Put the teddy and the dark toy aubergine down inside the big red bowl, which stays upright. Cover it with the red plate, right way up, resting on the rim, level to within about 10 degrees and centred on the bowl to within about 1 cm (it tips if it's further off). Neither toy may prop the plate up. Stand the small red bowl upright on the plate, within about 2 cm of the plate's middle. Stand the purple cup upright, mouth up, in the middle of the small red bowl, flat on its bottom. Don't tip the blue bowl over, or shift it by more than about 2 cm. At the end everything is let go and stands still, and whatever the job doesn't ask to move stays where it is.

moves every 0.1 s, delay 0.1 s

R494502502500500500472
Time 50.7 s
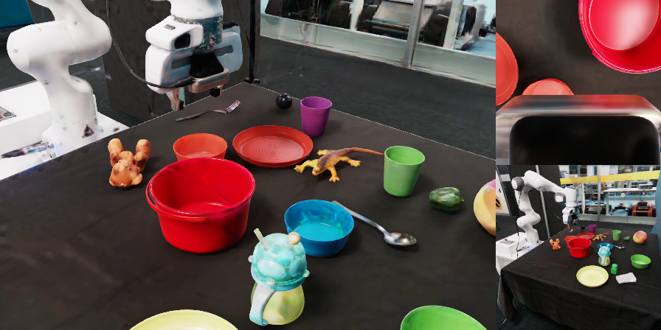C530 R478585457495600502432498427080e396502534

R488504504500500500472
R473508510500500499484
R463511513
R450515518499499498500
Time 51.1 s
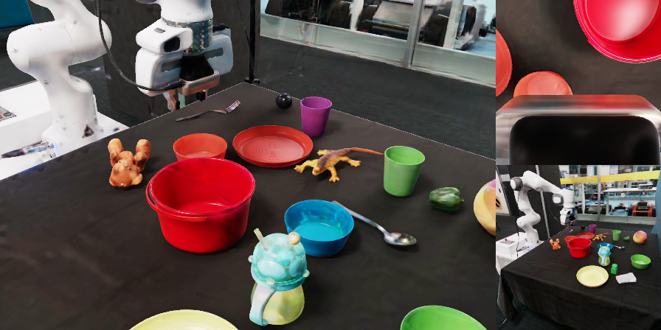C530 R474587458495600503432499427053e394501536

R446517520498498497500
R444519521498498497500
R445520521498499498500
R453521517498499498500
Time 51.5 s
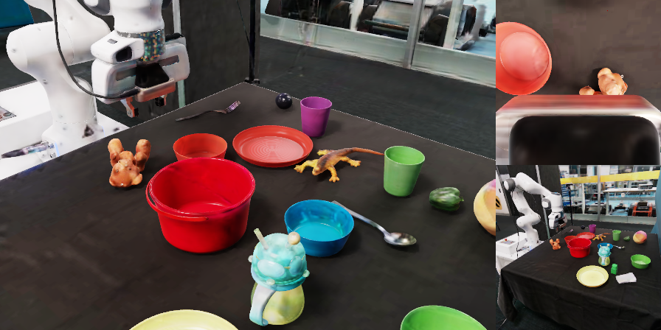C530 R450595467498600502433500426053e378502550

R459521514
R470520511
R477519508
R489514504
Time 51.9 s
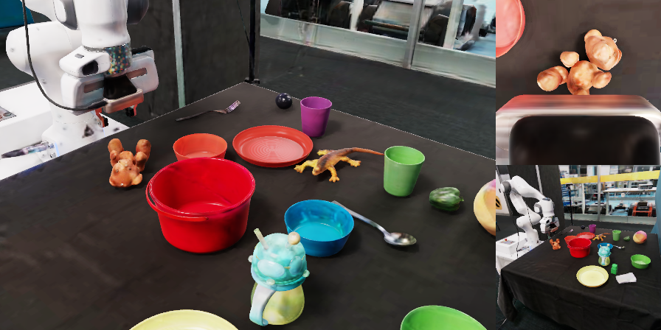C530 R435602472499600501433500425053e369505559

R494511501
R498504499
R499502499
hold
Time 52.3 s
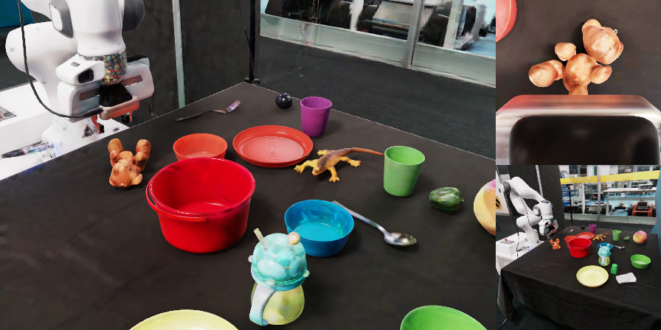C530 R432607474499600500433500425053e369505560

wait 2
R500510499
R499519499
R499529499
R500531499
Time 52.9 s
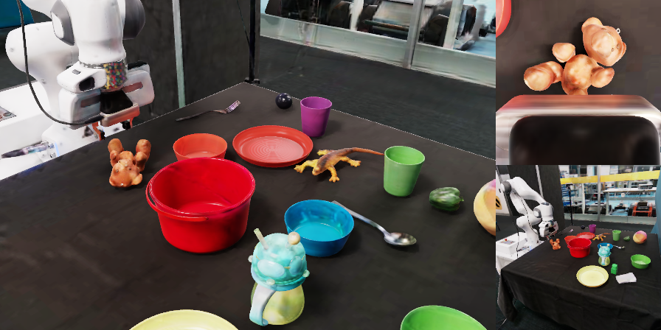C530 R432612474499600500433500425053e371504557

R500524500
R500516500
R500504499
hold
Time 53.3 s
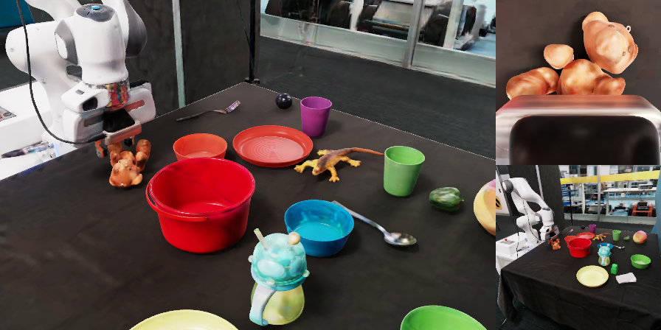C530 R432620474499600500433500425053e376502551

hold
hold
R501500500500500500460
R501500500500500499460
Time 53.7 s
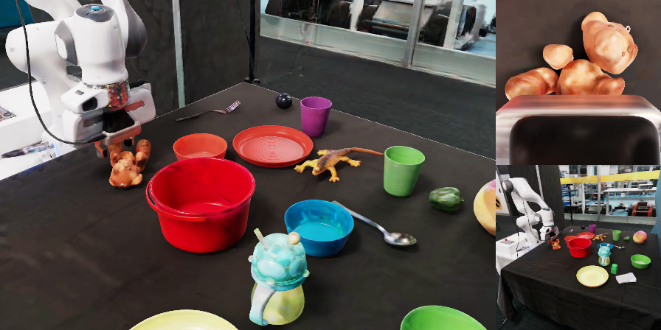C530 R432620473499600500434500425046e376502551

R501500500500500500461
R500500500500500500480
R500500501500500500484
R500500500500500500484
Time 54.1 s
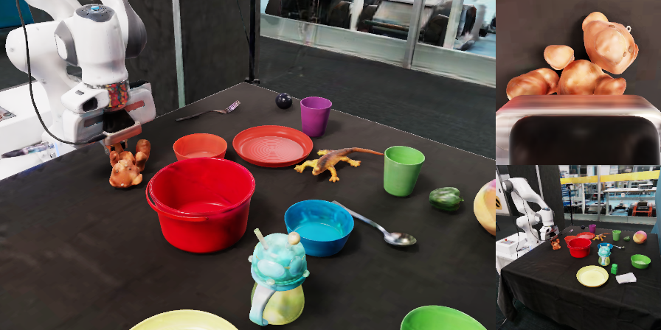C530 R432620473500600500434500425017e376502551

R500500500500500500484
R500494500
R500488500
R500474500
R500464500
R508455492
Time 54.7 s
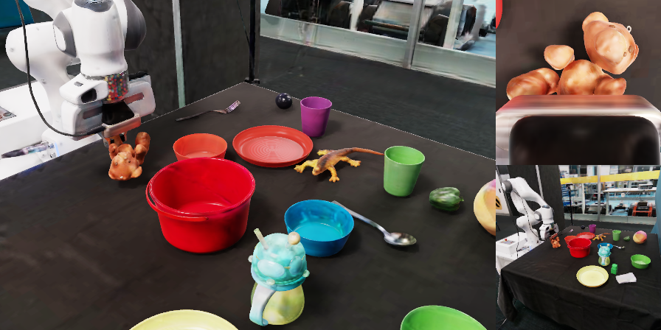C530 R432616473500600500434500425017e373503554

R515452484
R528459471501499500490
R536468463
R542481456
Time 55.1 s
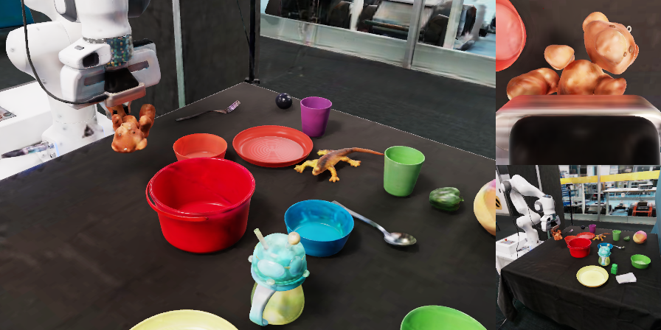C530 R440596465500600499434499425017e373503555

R543487454
R543490454
R543493454501499500490
R539496458
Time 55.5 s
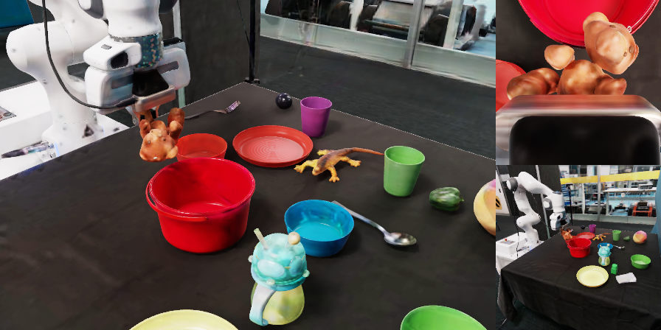C530 R455591449500600499434500425017e387501539

R535497462
R527498471
R523500476
R514504486
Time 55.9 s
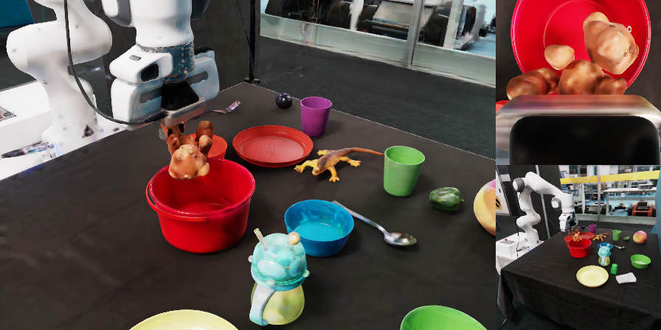C530 R471591432500600500435500424017e402504524

R508505491
R502503498
R500499499
R500499499
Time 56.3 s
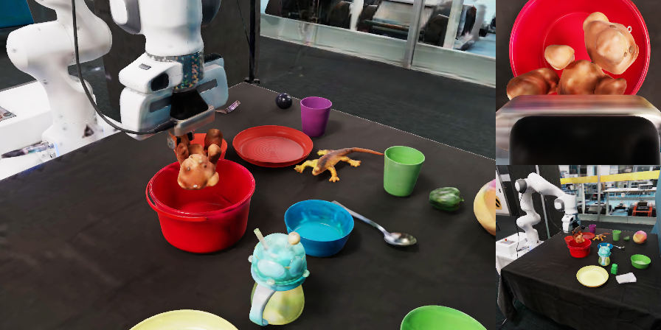C530 R474592429500600500435500424017e406506520

hold
R500507499
R501515500
R501529499
R501536499
R500538499
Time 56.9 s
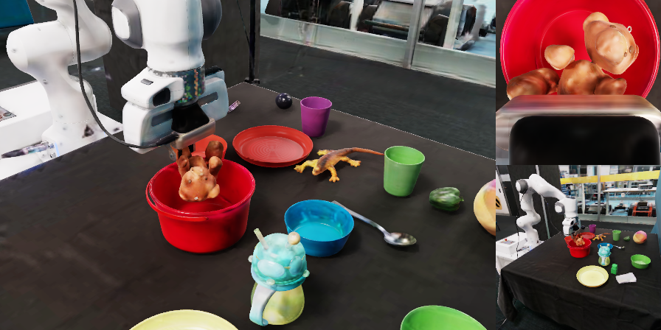C530 R474600429500600501435500424017e407507518

R500537500
R500528500
R501522500
R500512499
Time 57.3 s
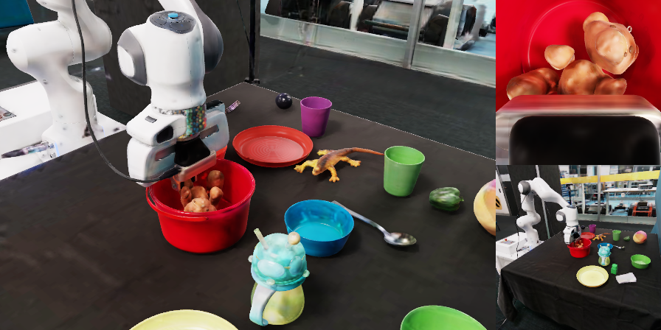C530 R474614429500600500435500424017e411510515

R500509499
R500504499
hold
hold
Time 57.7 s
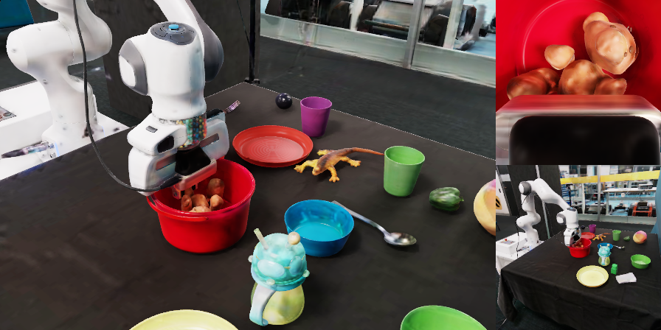C530 R474617429500600500435500424017e413510513

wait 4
R500500500500500500519
R500500500500500500519
R500500501500500500515
hold
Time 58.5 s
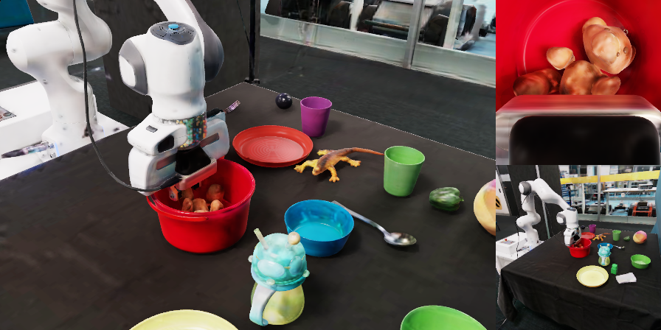C530 R474617429500600500435500424033e412510513

hold
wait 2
R500492500
R500484500
R499467500
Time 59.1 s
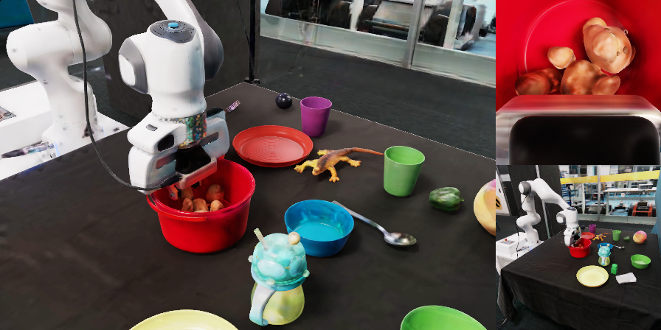C530 R474616429500600500435500424034e412510514

R499457500
R503461510
R507472520
R517488541
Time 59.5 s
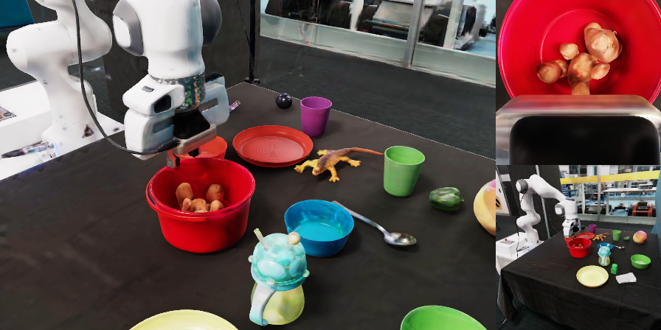C530 R474601430501600500435501424034e407507519

R522492554
R525498564
R524502562
R524507560
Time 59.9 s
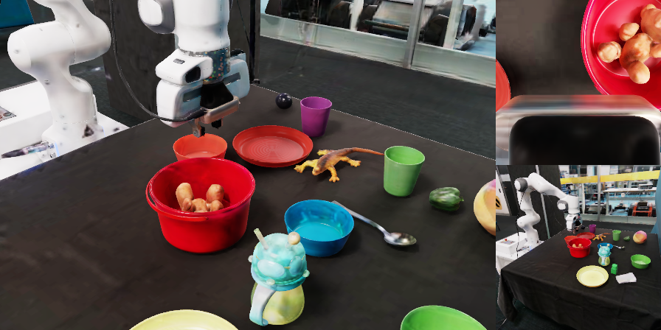C530 R485597454500600501435501424034e402503528

R525507560
R525506561
R524506561
R524507561
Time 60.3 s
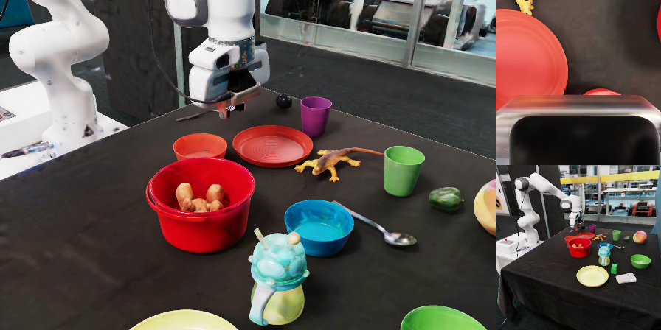C530 R494600476500600501435501424034e401502534

R525506561
R526506561
R526507561
R527508560
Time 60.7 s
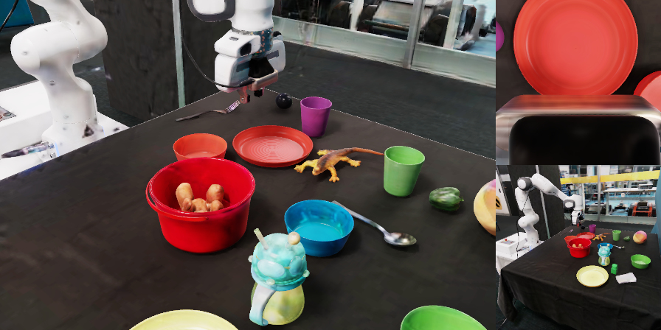C530 R505603505500600500435500424034e402502538

R527507560
R527507559
R527508560
R526509555
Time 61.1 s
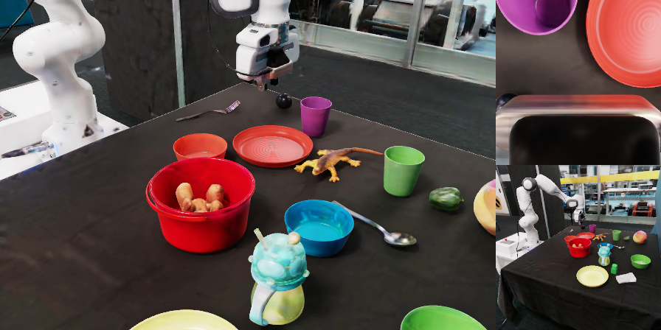C530 R516605531500600501435501424034e408504540

R524509550
R519509539
R516510532
R510509518
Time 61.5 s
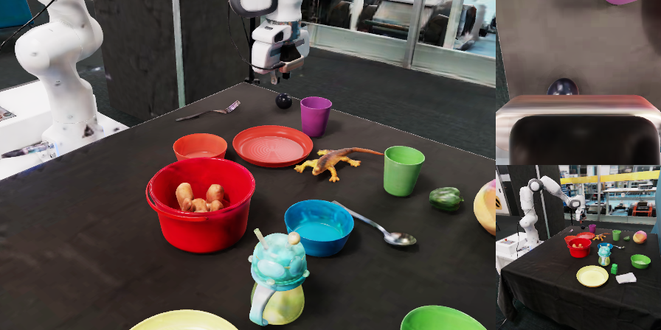C530 R524609551500600501435500424034e417507540

R507509510
R503505502
R502502501
hold
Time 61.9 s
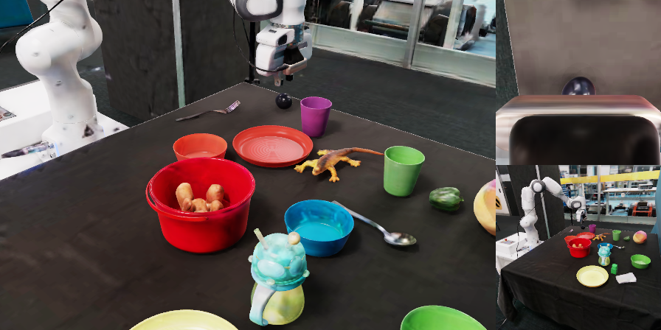C530 R526612555500600501435500424034e421508540

hold
hold
hold
hold
R500510500500500500539
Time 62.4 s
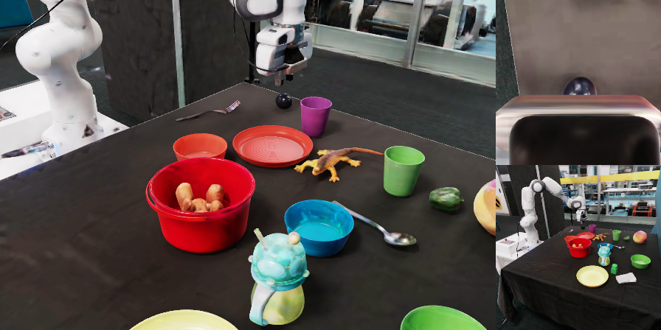C530 R526612555500600500435500424034e421508540

R500519500500500500539
R501530500500500500525
R501532500500500500506
R501524500
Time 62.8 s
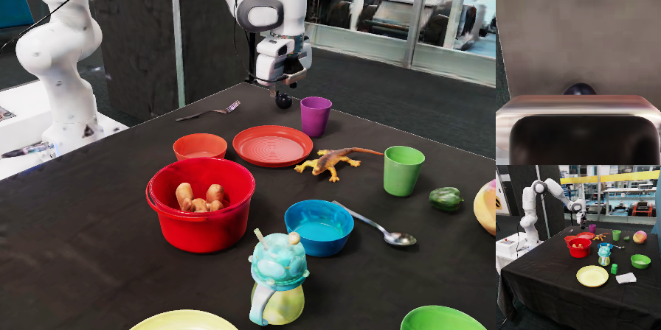C530 R526620555499600500435500424072e425510539

R500515500
R500504500
hold
hold
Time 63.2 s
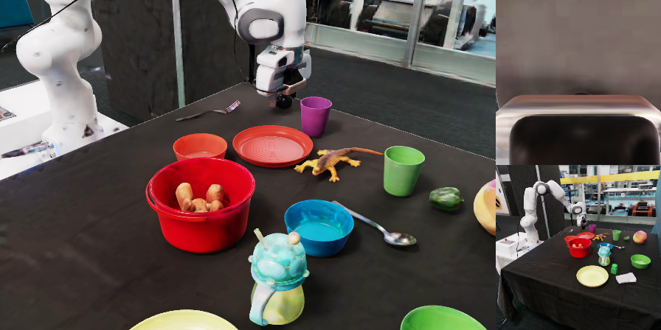C530 R527626555499600500435500424073e428512538

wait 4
R500500500500500500460
R500500500500500500460
R500500499500500500460
R500500500500500500460
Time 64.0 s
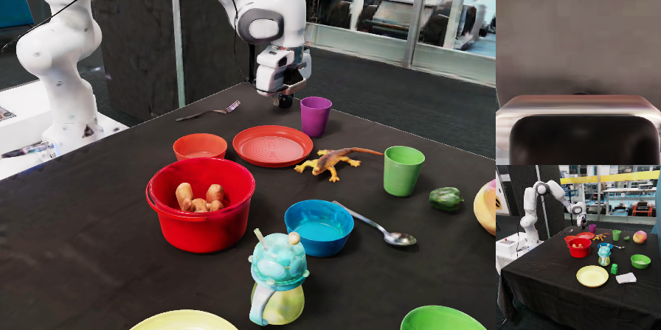C530 R527626555499600500435500424044e428512538

R500500500500500500460
R500500500500499500460
R500494500
R500487500
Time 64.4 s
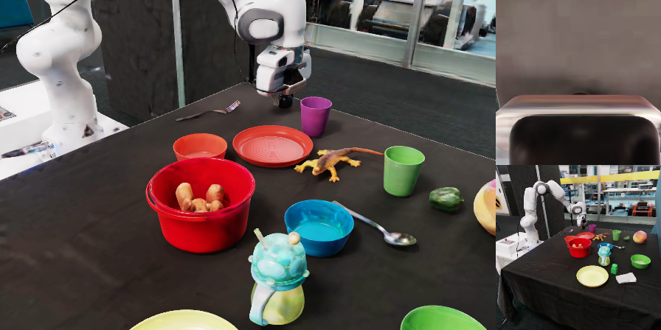C530 R527626555499600500435500424044e428512538

R499472497
R497463495
R493461477
R489465463501498500490
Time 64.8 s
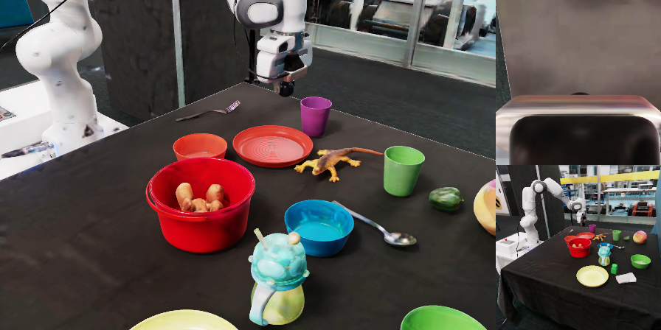C530 R526614553500600499435500424044e422509539

R486475445501496500490
R483481441501495500490
R482489438500495501490
R483491437501494501490
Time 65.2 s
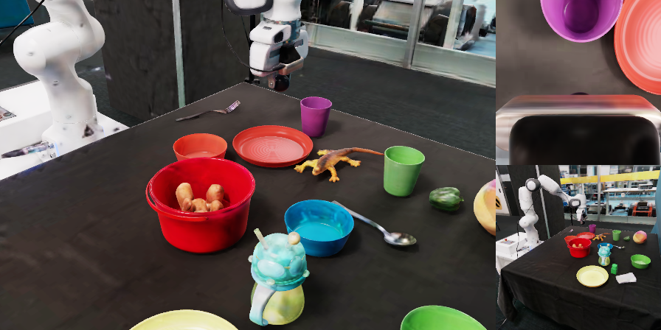C530 R522605534500600500439500421044e413505539

R483493437501494501490
R484494438501494500490
R484494438500494500490
R484494438501494500490
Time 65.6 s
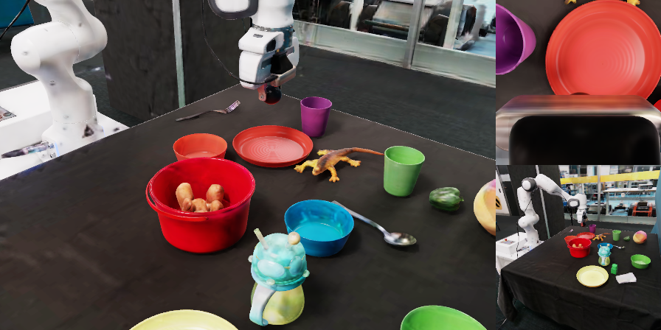C530 R514601503500600499446499416044e409504535

R484493437501495500490
R485494437501495500490
R486495438501494500490
R486495437501494501490
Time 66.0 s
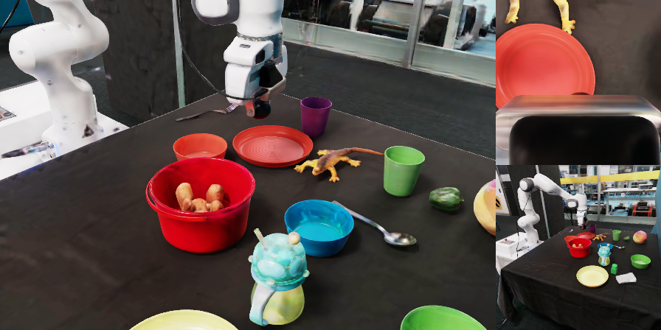C530 R507599477500600499453499412044e409505530

R485494436501494501490
R486494437501494500490
R486495437501495500490
R486496437501495500490
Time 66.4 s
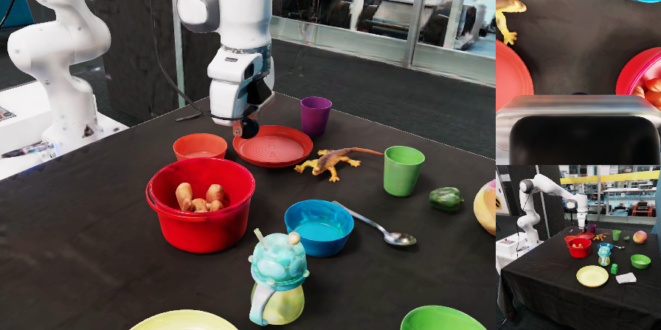C530 R501597453500600499460499408044e411507523

R488497441501496500490
R489498446
R491500458501498500490
R493503466
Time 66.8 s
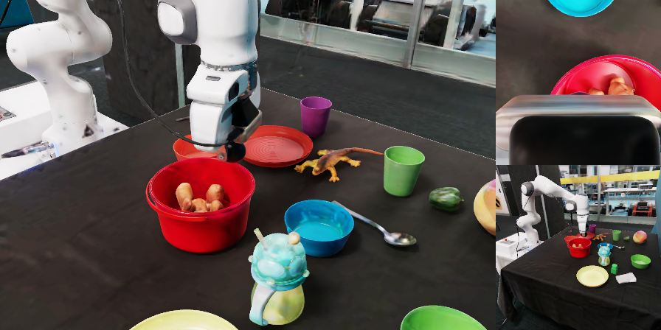C530 R494596426500600499464499407044e416512512

R497505481
R499506489
R501503497
hold
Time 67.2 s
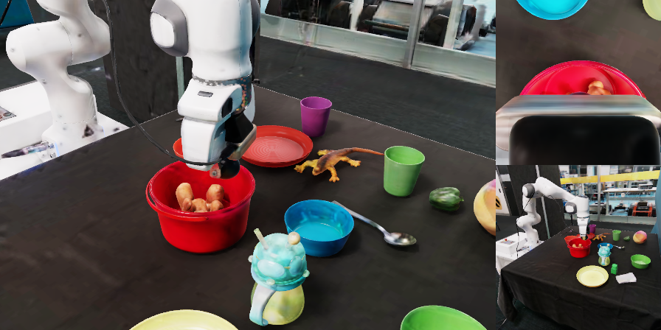C530 R492598419500600499465499406044e418515508

hold
hold
hold
hold
hold
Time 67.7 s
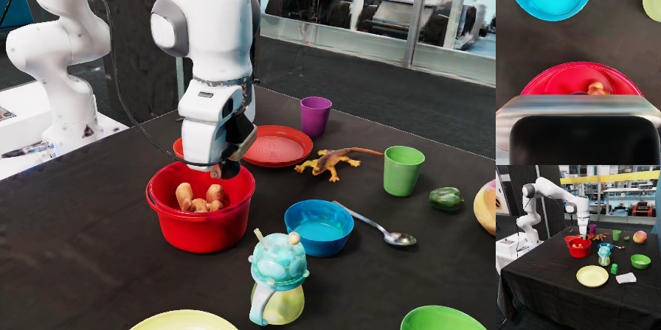C530 R492598418500600500465500406044e418515507

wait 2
R500509500
R500517500
R500531499
R500537499
R500534500
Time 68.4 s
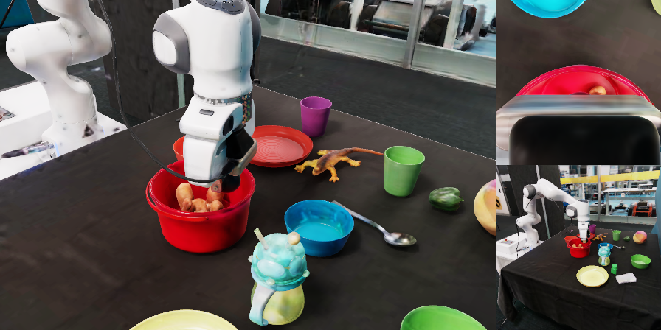C530 R492604418500600500465500406044e419517506

R501526500
R501514501
R500509500
R500504500
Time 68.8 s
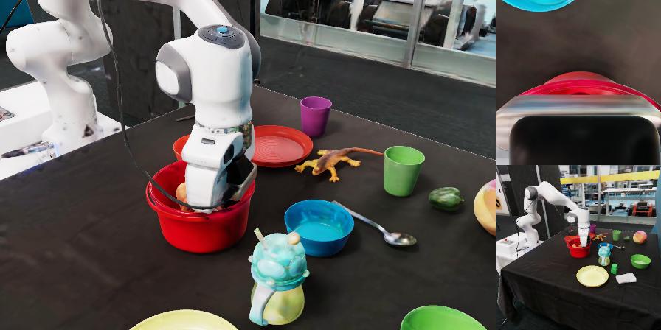C530 R492616418500600500465500406044e422520503

hold
hold
hold
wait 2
R499500501500500500514
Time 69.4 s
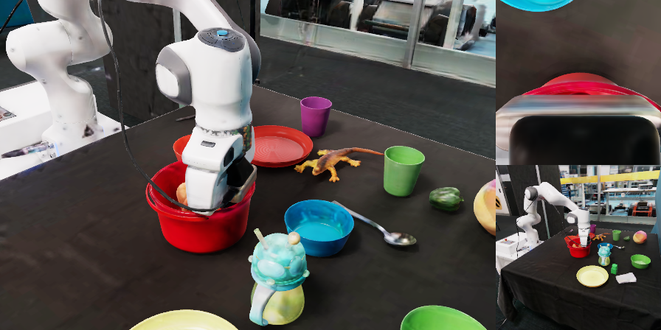C530 R492617418500600500465500406044e422520503

R499500501500500500509
R500500500500500500507
hold
hold
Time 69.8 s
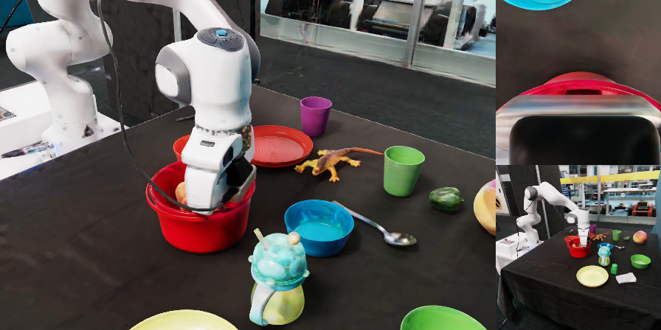C530 R492617418500600500465500406053e422520503

hold
R500492500
R500484500
R499468501
